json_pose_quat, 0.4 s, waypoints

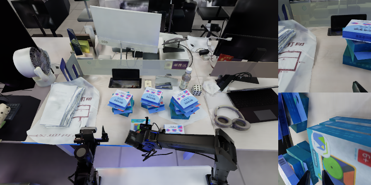R 248 40 130, 75 -2 -66, -65 14 -75, 14. L 244 313 142, 99 5 -15, 4 -100 -7, 88. Camera -99 62 858, 63 1 -77, -1 -100 -2
{"right": {"position": [0.248, 0.040, 0.130], "rotation": [0.305, -0.593, 0.692, -0.278], "gripper": 0.014}, "left": {"position": [0.244, 0.313, 0.142], "rotation": [0.040, -0.759, 0.010, -0.649], "gripper": 0.088}}

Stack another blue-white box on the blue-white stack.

{"right": {"position": [0.392, 0.013, 0.135], "rotation": [0.274, -0.541, 0.753, -0.257], "gripper": 0.015}}
